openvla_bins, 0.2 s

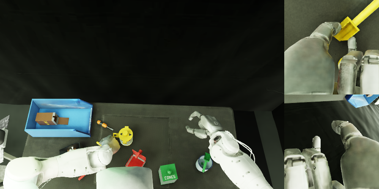R 225 137 1127, -60 11 79, -42 80 -43, 34, tips -53 -73 197, -51 -115 196, -28 -80 96, -7 -84 89, 10 -90 78. L -181 297 1297, -34 28 90, 47 -77 42, 25, tips -43 77 194, -42 112 194, -26 77 97, -6 78 93, 13 85 83. Camera 1311, 1 -47 -88

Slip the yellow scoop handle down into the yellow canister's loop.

128 128 128 128 128 128 96 128 128 128 128 128 128 128 128 128 128 128 128 128 128 128 130 122 113 123 136 121 32 128 128 128 128 128 128 128 128 128 128 128 128 128 128 128
